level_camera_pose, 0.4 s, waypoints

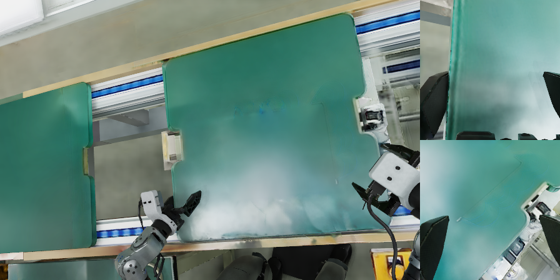R 36 718 45, -61 64 46, 62 2 79, 81. L -394 828 -10, 26 69 68, 90 -42 8, 82. Camera 833, -37 92 14, 93 37 0
R509679261439564546562502579081 L401707247526569568590458508082

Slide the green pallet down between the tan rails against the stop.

R512679262442565549565501576082 L407706248531567567590456503082
